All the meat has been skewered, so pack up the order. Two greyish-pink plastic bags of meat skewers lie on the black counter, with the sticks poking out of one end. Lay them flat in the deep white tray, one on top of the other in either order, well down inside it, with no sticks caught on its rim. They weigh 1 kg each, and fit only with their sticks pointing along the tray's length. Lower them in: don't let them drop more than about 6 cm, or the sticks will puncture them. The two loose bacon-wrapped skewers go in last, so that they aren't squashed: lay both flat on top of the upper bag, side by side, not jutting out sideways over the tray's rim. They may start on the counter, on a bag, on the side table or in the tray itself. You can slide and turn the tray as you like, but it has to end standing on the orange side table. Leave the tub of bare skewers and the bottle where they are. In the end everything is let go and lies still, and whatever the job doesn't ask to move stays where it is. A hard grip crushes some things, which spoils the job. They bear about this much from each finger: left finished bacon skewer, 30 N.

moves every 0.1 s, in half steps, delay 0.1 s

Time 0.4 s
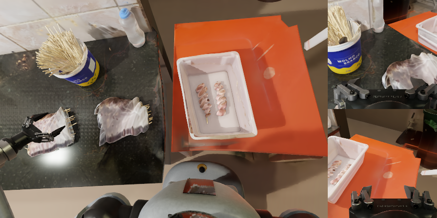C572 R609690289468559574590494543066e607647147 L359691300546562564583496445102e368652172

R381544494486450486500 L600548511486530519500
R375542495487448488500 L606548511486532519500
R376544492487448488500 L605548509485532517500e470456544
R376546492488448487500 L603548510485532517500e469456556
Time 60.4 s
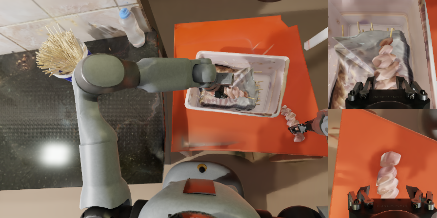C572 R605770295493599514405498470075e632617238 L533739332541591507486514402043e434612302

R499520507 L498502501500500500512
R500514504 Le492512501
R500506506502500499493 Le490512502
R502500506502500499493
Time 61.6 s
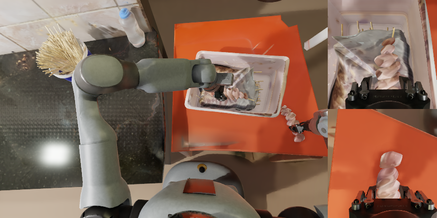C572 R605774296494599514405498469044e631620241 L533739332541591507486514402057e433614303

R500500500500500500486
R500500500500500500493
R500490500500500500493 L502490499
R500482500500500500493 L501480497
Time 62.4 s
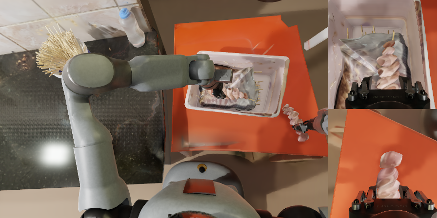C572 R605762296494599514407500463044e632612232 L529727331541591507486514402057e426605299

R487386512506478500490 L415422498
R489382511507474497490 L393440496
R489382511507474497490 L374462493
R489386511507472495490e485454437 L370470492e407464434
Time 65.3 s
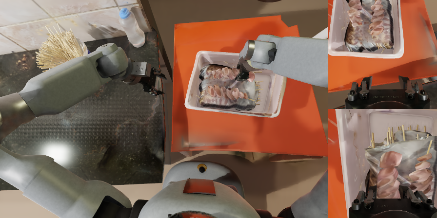C572 R538732346490598517481515403043e585592279 L467704330541591507486514402057e380593266

R501544497e509536518
R502528499e513528510
R500516500
R500504504500502500516
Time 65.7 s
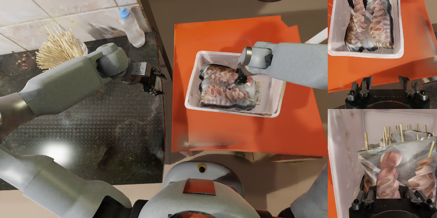C572 R538738345490598517481515403043e586596282 L467704330541591507486514402057e380593266

R501502502500502500516
R498500501500502500512
hold
hold
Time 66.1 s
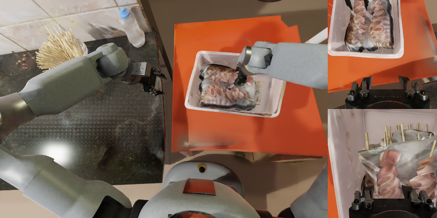C572 R538738346491598517480515403058e586597282 L467704330541591507486514402057e380593266

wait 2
R499492498
R501484497
R494462496
R491446493
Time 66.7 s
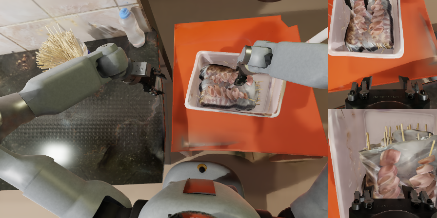C572 R538736346491598517480515403058e586595281 L467704330541591507486514402057e380593266

R478426498
R469416498
R461416501
R461422501
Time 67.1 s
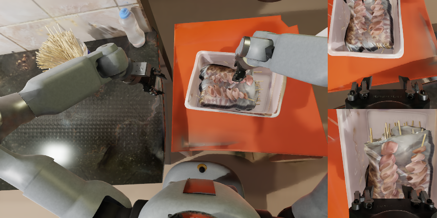C572 R533722345491598517479514403058e585587277 L467704330541591507486514402057e380593266

R472442500
R481460501
R491482499
R496494500
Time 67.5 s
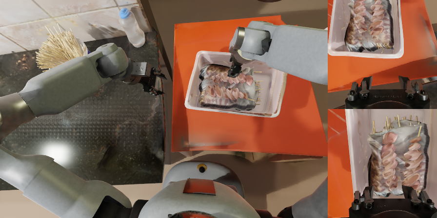C572 R528712345491598517480515403058e583582274 L467704330541591507486514402057e380593266

hold
hold
hold
hold
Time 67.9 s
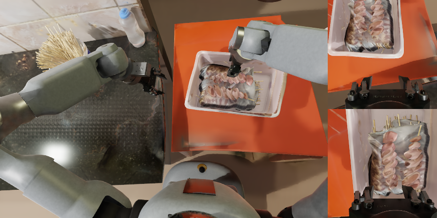C572 R528711345491598517480515403058e583582273 L467704330541591507486514402057e380593266

hold
hold
hold
hold
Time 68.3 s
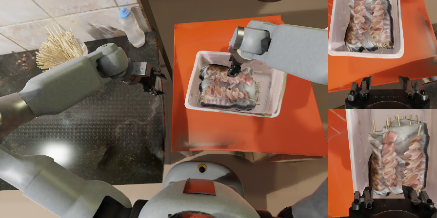C572 R528711345491598517480515403058e583582273 L467704330541591507486514402057e380593266

hold
hold
hold
hold
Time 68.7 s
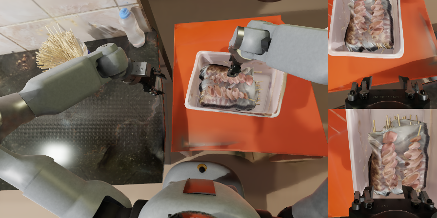C572 R528711345491598517480515403058e583582273 L467704330541591507486514402057e380593266

done
